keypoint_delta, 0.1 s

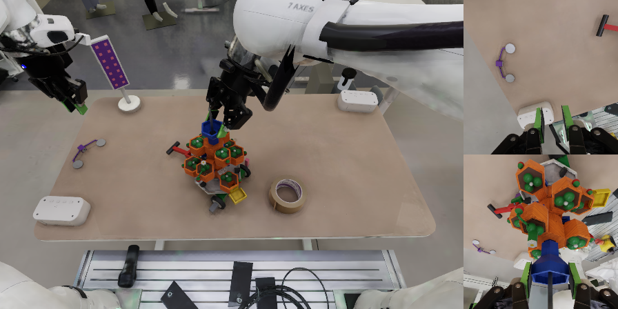R -47 448 386, -42 87 -25, 53 1 -85, 51. L -403 438 446, 0 100 0, 96 0 -27, 28. Camera 721, -2 83 56, 100 2 0

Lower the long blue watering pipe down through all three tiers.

R500506500521501466479500534 L500500500505500499496500501
